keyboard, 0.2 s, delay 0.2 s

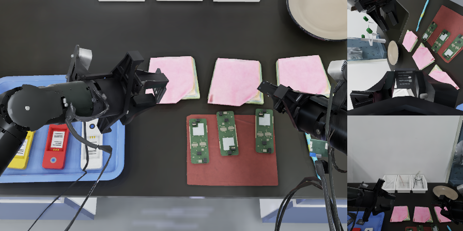R 180 612 285, -49 56 67, -68 -73 11, 56. L -39 563 274, 75 54 39, -41 84 -37, 33. Camera 854, -1 93 38, 100 1 0

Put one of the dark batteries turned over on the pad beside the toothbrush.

R> a21 r28 s4 k2 q2 j8 L> d6 r40 s18 i1 e2 l8 x33
